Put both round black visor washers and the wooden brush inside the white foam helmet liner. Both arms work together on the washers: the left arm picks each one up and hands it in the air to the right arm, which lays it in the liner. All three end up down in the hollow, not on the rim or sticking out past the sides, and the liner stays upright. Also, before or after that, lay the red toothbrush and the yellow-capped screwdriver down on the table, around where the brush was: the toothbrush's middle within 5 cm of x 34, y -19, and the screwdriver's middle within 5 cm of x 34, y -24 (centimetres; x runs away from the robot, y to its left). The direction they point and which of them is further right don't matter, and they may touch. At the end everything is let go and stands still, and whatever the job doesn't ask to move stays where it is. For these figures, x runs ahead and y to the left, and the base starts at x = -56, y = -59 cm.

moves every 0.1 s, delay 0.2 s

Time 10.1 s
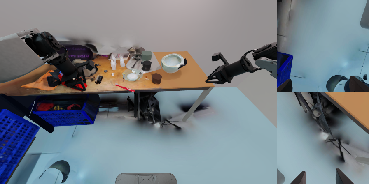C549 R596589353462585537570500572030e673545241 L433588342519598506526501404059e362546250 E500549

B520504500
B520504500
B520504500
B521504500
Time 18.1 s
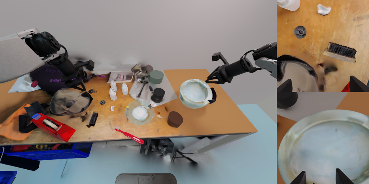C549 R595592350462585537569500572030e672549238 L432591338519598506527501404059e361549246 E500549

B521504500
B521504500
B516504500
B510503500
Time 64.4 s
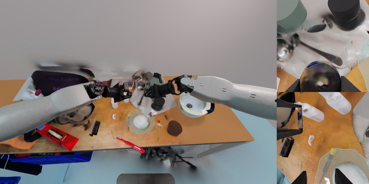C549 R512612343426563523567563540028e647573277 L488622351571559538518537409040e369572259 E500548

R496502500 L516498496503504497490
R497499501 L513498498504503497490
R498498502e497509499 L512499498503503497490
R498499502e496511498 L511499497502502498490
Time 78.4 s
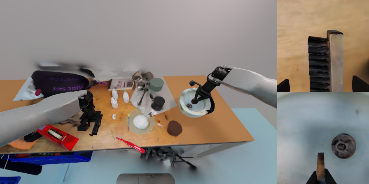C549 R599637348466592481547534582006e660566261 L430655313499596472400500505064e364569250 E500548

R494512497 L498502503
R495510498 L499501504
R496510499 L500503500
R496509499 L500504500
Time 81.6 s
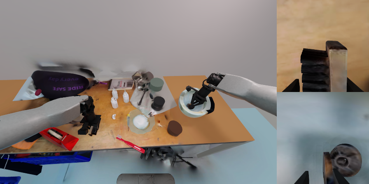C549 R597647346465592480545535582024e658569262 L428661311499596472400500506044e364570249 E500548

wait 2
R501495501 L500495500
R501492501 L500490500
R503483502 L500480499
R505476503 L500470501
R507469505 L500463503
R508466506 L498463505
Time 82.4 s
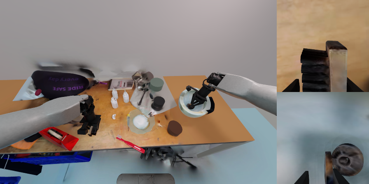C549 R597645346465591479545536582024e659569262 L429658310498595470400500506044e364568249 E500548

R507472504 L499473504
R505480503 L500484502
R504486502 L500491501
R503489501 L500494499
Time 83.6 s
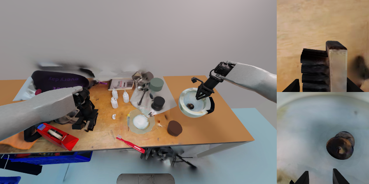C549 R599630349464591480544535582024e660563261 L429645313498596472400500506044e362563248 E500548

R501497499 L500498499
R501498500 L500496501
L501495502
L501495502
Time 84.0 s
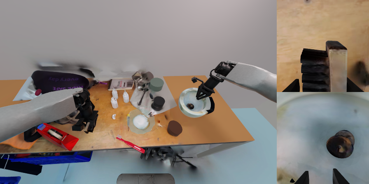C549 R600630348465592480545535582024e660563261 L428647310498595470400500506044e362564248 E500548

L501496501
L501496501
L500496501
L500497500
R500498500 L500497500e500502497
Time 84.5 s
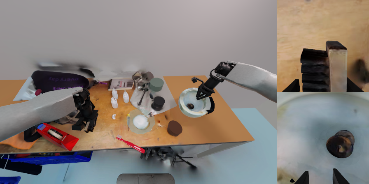C549 R600630348465592480545535582024e660563261 L428646311498596471400500506044e362563248 E500548

R500498500 L500497500e500503497
L500498500e500503497
hold
L499502495
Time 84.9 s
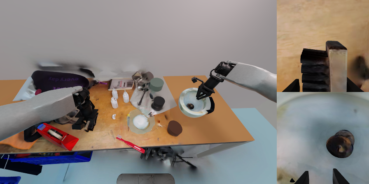C549 R600629348465592480545535582024e660562261 L429644313499596473400500506044e362563248 E500548

L499498499
R503497499501501500500 L504494503501499500490
R507496498 L507490505502497500490
R516494494503502500500 L515488504501494500490
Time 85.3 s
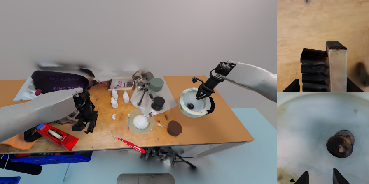C549 R600629348465592480545535582024e661562260 L428646311498596470400499505044e362563248 E500548

R523493492505502499500 L521485505500492499490
R531491489506503499505 L529481508501490499490e506506512
R536490487506504500505 L533478510501489500490e507507515
R529492489505503500500 L527483505500491500490
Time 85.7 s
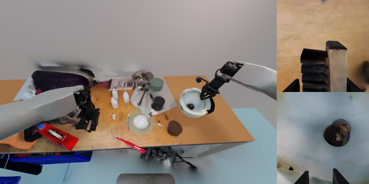C549 R606627346466593486548530582025e664561254 L433642312501596471400500495044e363563250 E500548

R528492489505503500500 L527490499498491500490
R529492488506502500500 L528485503499489500490
R531491486506502500500 L531480507500488500490
R536490486506504500500 L533478509501489500490
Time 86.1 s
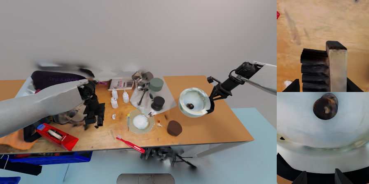C549 R618624342466594494552523582028e669559243 L444636314506596471402500480044e365565255 E500548

R536490487506504500500 L533478509501488500490
R534490486506503500500 L532479507501489500490
R534490487506503500500 L533481507501489500490
R534490486506504500500 L534482508501488499490
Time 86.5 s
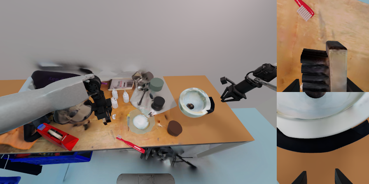C549 R631620337467594504555516582028e672556231 L456630317511596473407500462044e369565262 E500548

R534490487507504499500 L534483508500488499490
R533490487506503500500 L536485508500488499490
R531490488506503500500 L538487509501488500490
R527491490505503500500 L536489508501489500490e516494523
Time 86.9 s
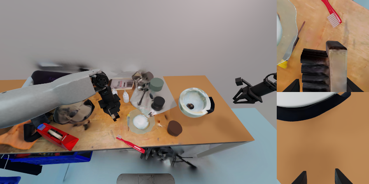C549 R644617333469594513559508580028e674554219 L469624319515596475415499447044e373565269 E500548

R523492492504502500500 L536492508500489499490e517495523
R519493493504502500500 L536492510501488500490
R516493495504501500500 L535494511501488500490
R512495496503501500500 L537496508500488499490
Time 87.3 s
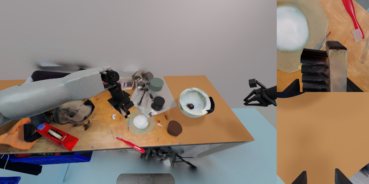C549 R654615328470593520562504579028e675552210 L482621322519596478426500433044e379564277 E500548

R509496497 L538497508500487499490
R506496499 L537497508500488500490
R503496500 L538498507500489500490
R501497501 L539498508500488499490
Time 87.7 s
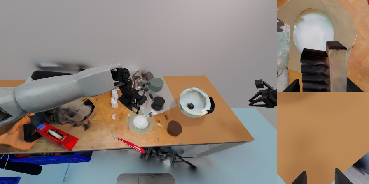C549 R659614326470593523563501578028e675551207 L496620326523596483440501420044e387566285 E500548

R500497501 L537497508500488499490
R500497501 L537498507500488500490
R500497501 L538498507500488500490
R500497501 L538498507500489499490
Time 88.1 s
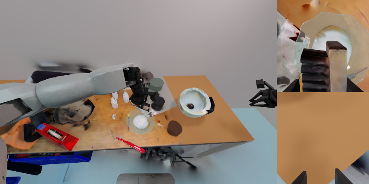C549 R659614326470593523563501578028e675551206 L510620329526596488455501411044e396568293 E500548

R500498501 L538498506499489499490
L538499507499487500490
L538499506500488500490
L539498505500489499490
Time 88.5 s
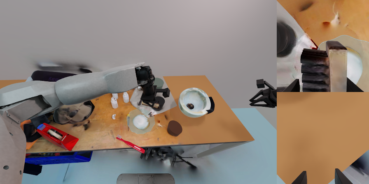C549 R659613327470593523563501578028e675551206 L524619333528596493471501404044e406571299 E500548

L539496509500486500490e534411532
L543486520503482500490e542409531
L549486524503479501490e552412531
L555491520502478502490e562422529
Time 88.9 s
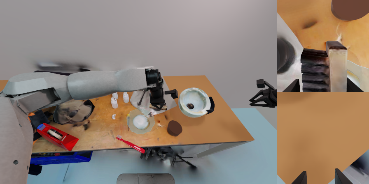C549 R659613327470593523563501578028e675551206 L534623331530595492481498402044e415564305 E500548

L554494519502478503490e564434525
L555494520503477503490e566447521
L555495519503478503490e565460517
L553496516502480502490e561474514
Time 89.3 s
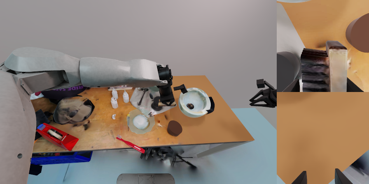C549 R659613327470593523563501578028e675551206 L548621335532595498499498400044e428548312 E500548

L552498512501482502490e558487511
L549500509500484501490e552498508
L543501506500488500490
L538503505500489500490
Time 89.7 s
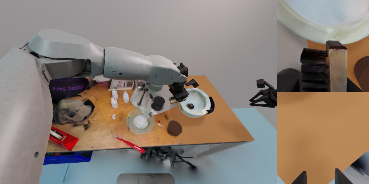C549 R659613327470593523563501578028e675551206 L565620342529595508525500403044e446540316 E500548

L537505506500488500490
L536503506500488500490
L538501503499489499490e533527499
L535500502499491499490e529532498
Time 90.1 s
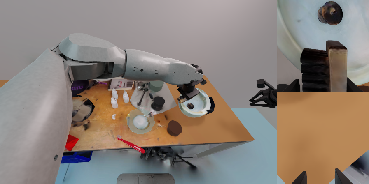C549 R659613327470593523563501578028e675551206 L578622345526596513542501409044e461543317 E500548

L528505501498492499490
L516509501499494501490
L515503500500495500490e514518497
L515498502500496500490e513519497
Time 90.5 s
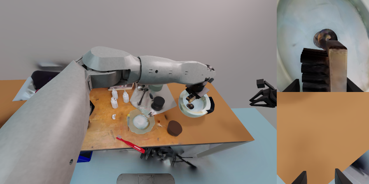C549 R659613327470593523563501578028e675551206 L590623347525595516553500415044e472551316 E500548

L514498501499496499490
L508505499499497500490
L508501500500497500490e508509498
L506499501e506509498
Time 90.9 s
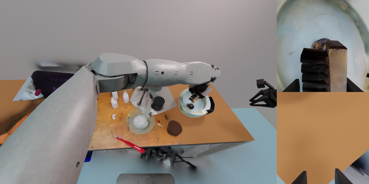C549 R659613327470593523563501578028e675551206 L595623348524595518558500419044e477556315 E500548

L507500500499498499490
L508500499499498500490
L507499500
L505498499
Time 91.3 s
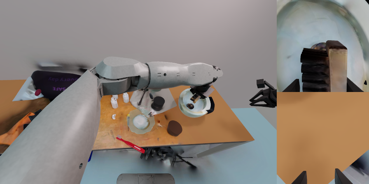C549 R659613327470593523563501578028e675551206 L598624349524595519561500421044e480559315 E500548

L503498499
hold
hold
hold
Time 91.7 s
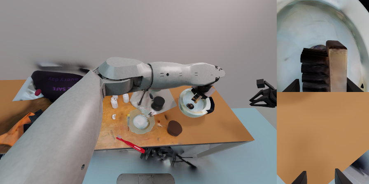C549 R659613327470593523563501578028e675551206 L599624348523595519562501421044e482559314 E500548

L501498499
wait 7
L500502500
L500506501
L502514502
L503520502
L503527502e505525494
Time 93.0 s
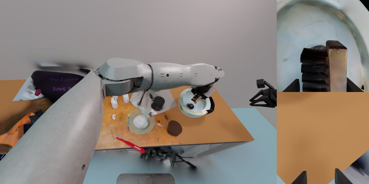C549 R659613327470593523563501578028e675551206 L599625349523595519562500421044e482560314 E500548

L503528501e505528493
L502523500
L501518499
L502513501
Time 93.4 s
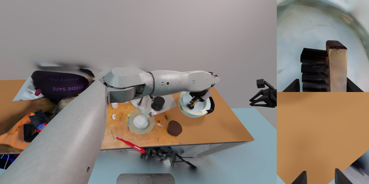C549 R659613327470593523563501578028e675551206 L601635350524595519562500422044e484568312 E500548

L503508503
L502509502
L501505501e501508497
L500505501e500509497
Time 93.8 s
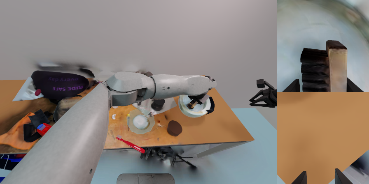C549 R659613327470593523563501578028e675551206 L601640350523595518562500421044e485572311 E500548

L500507500
L499507502
L500505502
L501504501
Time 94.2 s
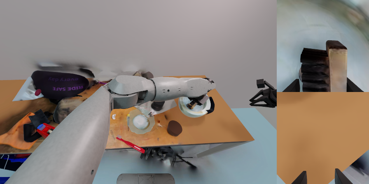C549 R659613327470593523563501578028e675551206 L601643350524595518562500422044e486575310 E500548

L501502501
L500501501500499500519
L500500501500499500519
L500499501500500500515
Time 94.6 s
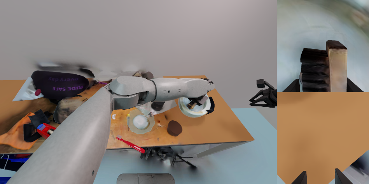C549 R659613327470593523563501578028e675551206 L602645350523595519562500421045e487575310 E500548

hold
L499498501
hold
L499499501
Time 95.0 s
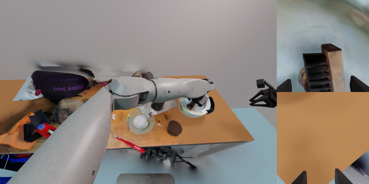C549 R659613327470593523563501578028e675551206 L602645350523595518562500422060e487575310 E500548

L499499501
L499498501
L499498501
L499498501
L499499501
L499499502
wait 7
L500494499
L499490499
L498481498
L498473496
L492464496500501499496
L485461496501502499500
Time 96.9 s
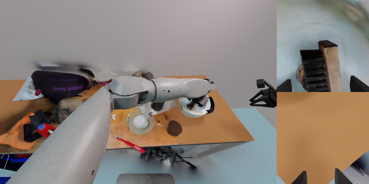C549 R659613327470593523563501578028e675551206 L602643349523596518562500422060e485574310 E500548

L475464492501505498493
L468468490501506498500
L463479488500507498493
L462487488501507498500e454481506
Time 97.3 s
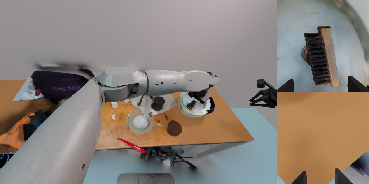C549 R659613327470593523563501578028e675551206 L596630345526595517558499419054e476567314 E500548

L465493489501507499500
L466495488501507498500
L465496487500508497500
L462499484500509498500e456489497
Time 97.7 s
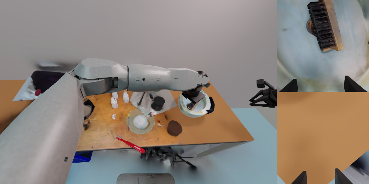C549 R659613327470593523563501578028e675551206 L583625340530594515549499413048e460560316 E500548

L473499493500505499500e472485499
L474498492501505499500
L474492491501506497500
L467494483500509497500
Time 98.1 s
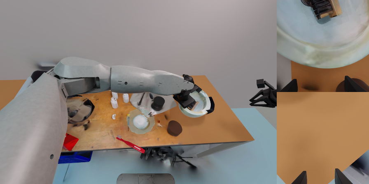C549 R659613327470593523563501578028e675551206 L570627335533594511540497408048e445559315 E500548

L474498493500504499500
L473499494501504499493
L471498488501507498493e468489491
L466497480500509497500e461489488
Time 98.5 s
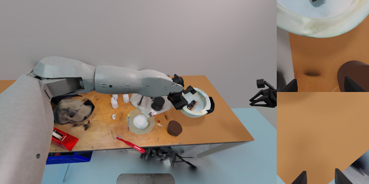C549 R659613327470593523563501578028e675551206 L560626331537592509531496405047e433557313 E500548

L473497494501504499500
L475495495501504498500
L472496489501507497500
L466496482500508497500
